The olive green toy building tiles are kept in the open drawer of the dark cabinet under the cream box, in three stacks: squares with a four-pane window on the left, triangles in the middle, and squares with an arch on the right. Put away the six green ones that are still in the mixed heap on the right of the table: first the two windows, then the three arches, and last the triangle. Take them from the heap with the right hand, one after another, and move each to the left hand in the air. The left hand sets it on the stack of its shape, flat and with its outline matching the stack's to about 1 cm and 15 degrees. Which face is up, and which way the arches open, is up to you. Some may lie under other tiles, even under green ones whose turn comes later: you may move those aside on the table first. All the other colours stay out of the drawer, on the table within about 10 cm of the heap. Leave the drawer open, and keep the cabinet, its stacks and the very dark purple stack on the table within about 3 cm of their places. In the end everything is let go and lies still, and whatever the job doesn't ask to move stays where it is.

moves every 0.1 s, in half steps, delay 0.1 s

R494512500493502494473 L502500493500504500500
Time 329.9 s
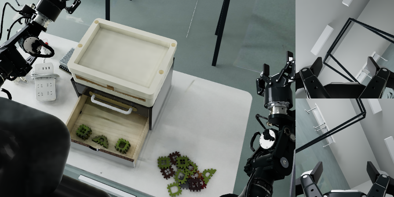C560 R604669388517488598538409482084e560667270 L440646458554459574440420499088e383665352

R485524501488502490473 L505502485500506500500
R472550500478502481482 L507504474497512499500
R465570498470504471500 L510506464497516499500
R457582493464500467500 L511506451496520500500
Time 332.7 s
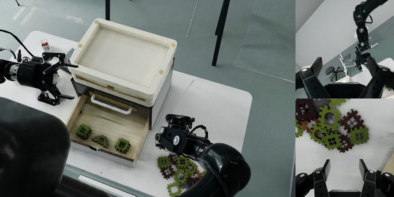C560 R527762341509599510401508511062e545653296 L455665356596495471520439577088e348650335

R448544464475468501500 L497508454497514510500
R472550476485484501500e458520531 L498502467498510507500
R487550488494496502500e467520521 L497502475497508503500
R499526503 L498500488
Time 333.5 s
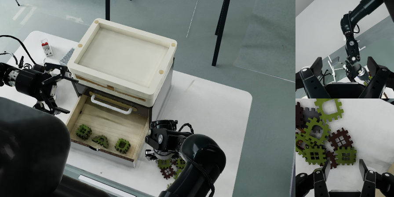C560 R520771337507600501400507497062e537657303 L454667349593499464530443576088e349641336

R500504496
R501502497
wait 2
R500506500
R500512500
R499514498
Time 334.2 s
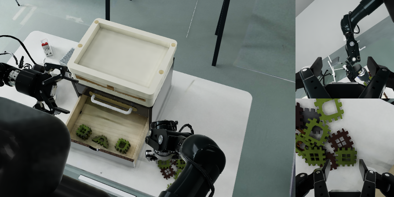C560 R521773337507600501400507497062e536659303 L455667349593499463530443576088e349641336

R500514500
R499514503
R499512503
R498512501
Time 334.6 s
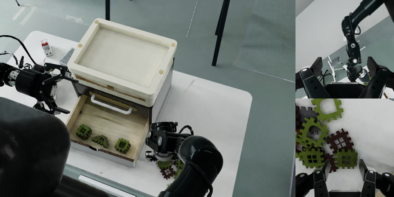C560 R521776338507600501400507497062e535661303 L455667349593499463530443576088e349641336

R498514501
R498514501
R500512500
R499512498
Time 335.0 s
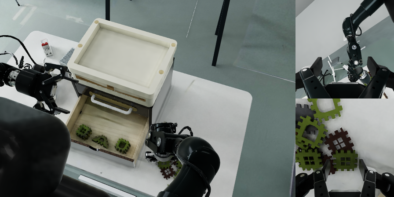C560 R520778338507600501400507497062e534663303 L455667349593499463530443576088e349641336

R499510498
R499508498
R500506500
R500506500
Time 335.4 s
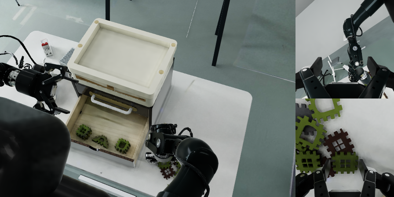C560 R521780338507600501400507497062e534664303 L455667349593499463530443576088e349641336

R498506501
R500506500
R500500500
R500500500
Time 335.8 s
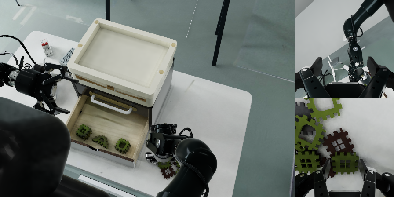C560 R521780338507600501400507497062e534665303 L455667349593499463530443576088e349641336

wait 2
R500498500
R500494500
R500494500
R501494502
R500494504
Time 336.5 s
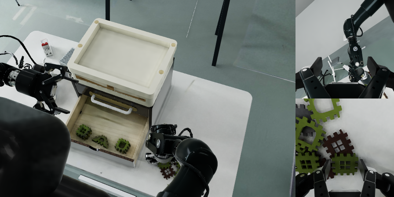C560 R520780337507600500400507497062e534665303 L455667349593499463530443576088e349641336

R500494506
R500494506
R500494506
R500496504
R501498504
hold
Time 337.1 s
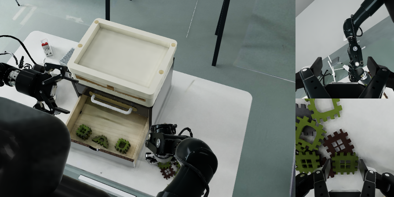C560 R520780337507600500400507497062e534664303 L455667349593499463530443576088e349641336

hold
R501498502500500500476
R501500502500500500476 L502500499
R501500502500500500485 L504500499
R500500500500500500491 L506500500
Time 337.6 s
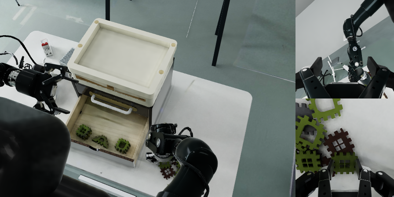C560 R521779338507600500400507497047e534664303 L455667348593499463530443576088e350641336

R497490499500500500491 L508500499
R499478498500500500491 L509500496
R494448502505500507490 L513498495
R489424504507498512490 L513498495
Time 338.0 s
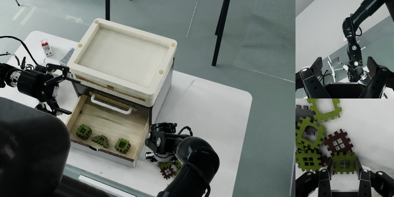C560 R519775337505600501400505496047e537659301 L457667348593499463530443576088e350641337

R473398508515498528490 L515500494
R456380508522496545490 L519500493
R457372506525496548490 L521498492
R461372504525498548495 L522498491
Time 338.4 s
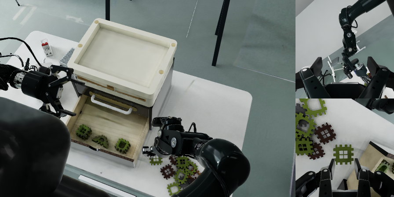C560 R510752338477596513403478491037e549646291 L460667346593499463530443576088e352642338

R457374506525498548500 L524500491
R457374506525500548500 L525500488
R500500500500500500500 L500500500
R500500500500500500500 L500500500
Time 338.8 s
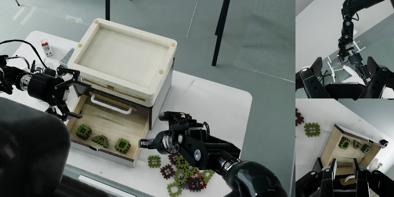C560 R504735340456586524410458486037e557639279 L464667344593499462530443576088e353642339

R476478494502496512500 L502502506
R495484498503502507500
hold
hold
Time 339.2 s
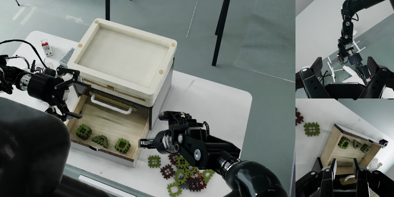C560 R501732339451584525413453484037e557639279 L464667345593499463530443576088e353642340

hold
hold
R502504499498500501523
R502504499498502501523
R501510497493506498515
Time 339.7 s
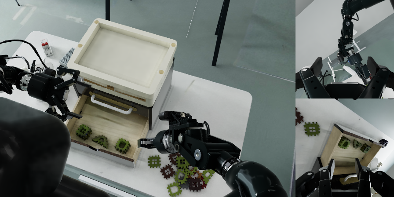C560 R501732339451584525413453484058e557640279 L464667345593499463530443576088e353642340

R501514497491512499500
R502524499484522497500
R504534499477530496500
R506540498473536495500
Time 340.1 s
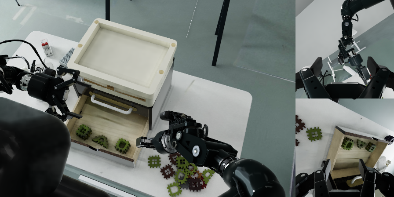C560 R502736339456587522411454504060e556640282 L464667345593499463530443576088e353642340

R506544500473540495500
R508544499474542495500
R508544499474544493500
R508542499476544492500
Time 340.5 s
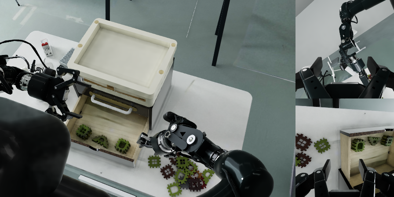C560 R505746339468593517419464545060e552643288 L464667345593499463530443576088e353642340

R506542500476544492500
R506540498477546491500
R506538500479546491500
R506536500481546490500e460502541
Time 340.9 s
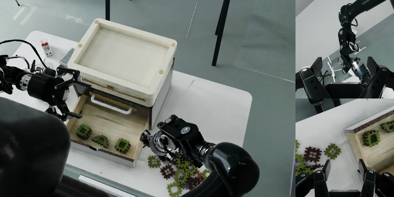C560 R507753339478597511435477572060e547646294 L464667345593499463530443576088e353642340

R507536502483546489500e456500542
R507526512489544487500
R508528510489546487500
R507532502487548488500
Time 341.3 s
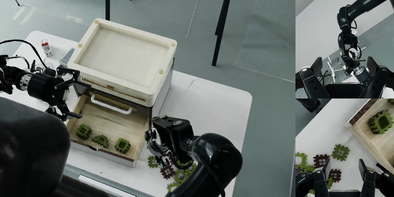C560 R509759339490599506464491593060e540648300 L464667345593499463530443576088e353642340

R506532498489548487500e456514532
R504540499491540488500e454518530
R505542513496528489500
R499546509498516494500
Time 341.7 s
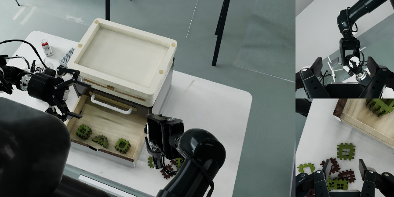C560 R512767339499600501493499600060e534653304 L464667345593499463530443576088e353642340

R495548498
R495528498
R497510499e491500504
hold
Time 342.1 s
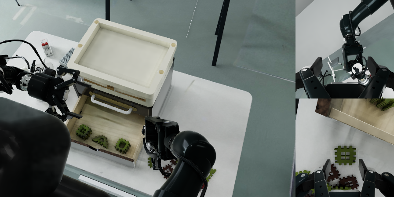C560 R511773337500600499496501600060e531658306 L464667345593499463530443576088e353642340

R500496511
R498496511
R498496511
R497496508
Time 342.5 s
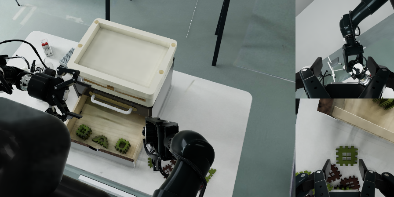C560 R511773338500600499496501600060e531658306 L464667345593499463530443576088e353642340

R498498505
hold
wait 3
R500506500
R500512500
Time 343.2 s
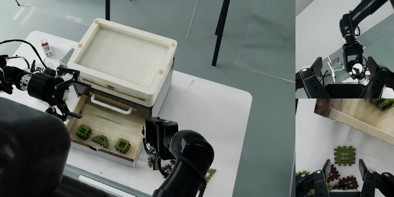C560 R511773339500600500496500600060e530658306 L464667345593499463530443576088e353642340

R500514496
R501518491
R501520491
R500520489
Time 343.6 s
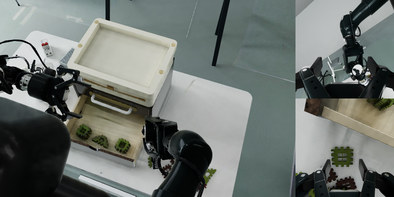C560 R511775340500600501496499600060e529660306 L464667345593499463530443576088e353642340

R500520489
R501522491
R500520489e489508504
R498518490e489506504
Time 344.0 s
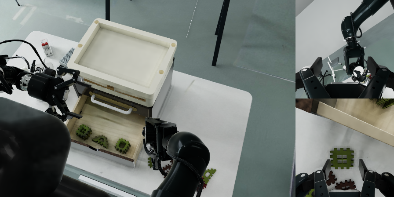C560 R511778339500600500496500600060e528662306 L464667345593499463530443576088e353642340

R499514496
R499510498
R500512489
R500512489
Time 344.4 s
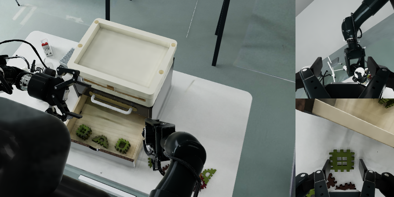C560 R511779340500600501496499600060e527663307 L464667345593499463530443576088e353642340

R501512491
R501512491
R500512489
R499512487
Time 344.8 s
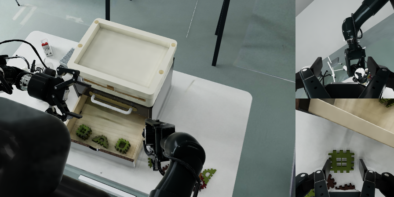C560 R511780340500600501496499600061e527663307 L464667345593499463530443576088e353642340

R500512489
R501512491
R500512489
R499514487
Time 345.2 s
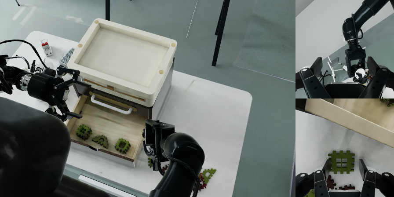C560 R511781340500600501496499600062e526664307 L464667345593499463530443576088e353642340

R500500500500500500500
hold
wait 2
R499496498
R499492498
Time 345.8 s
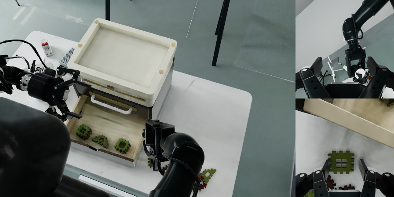C560 R511781340500600501495499600062e526664307 L464667345593499463530443576088e353642340

R503494501
hold
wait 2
R500500494
R499502487
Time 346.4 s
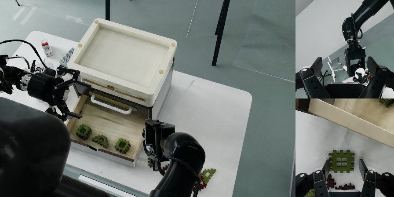C560 R511780340500600501495499600062e527663307 L464667345593499463530443576088e353642340

R498502490
hold
hold
hold
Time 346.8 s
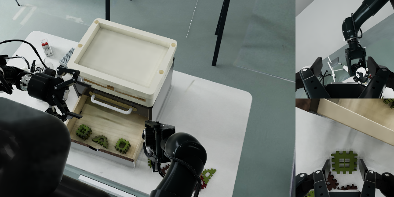C560 R511780339500600501495499600062e527663307 L464667345593499463530443576088e353642340

R500500500500500500477
R500500500500500500477
R500500500500500500485 L498500501
R500500500500500500492 L496500501
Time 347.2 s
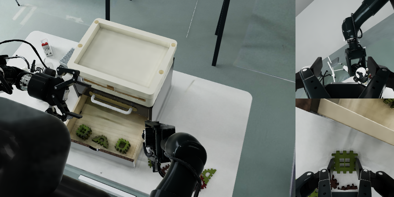C560 R511780339500600501496499600047e528662307 L464667345593499463530443576088e353642339

R500488500500500500492 L494500502
R500476500500500500492 L493500505
R500448500502494506490 L489500506
R500428500504486511490 L489500506
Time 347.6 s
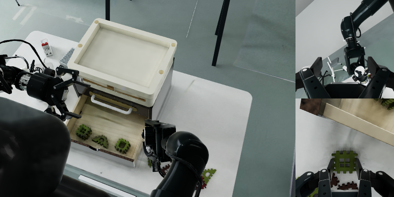C560 R510773338497600501492499600047e532656305 L462667345593499463530443576088e352642339

R500414500512474521490 L488500509
R499408498518464530490 L486502508
R500406494520462531490 L486502508
R499406496524462529490e552428446 L488500507
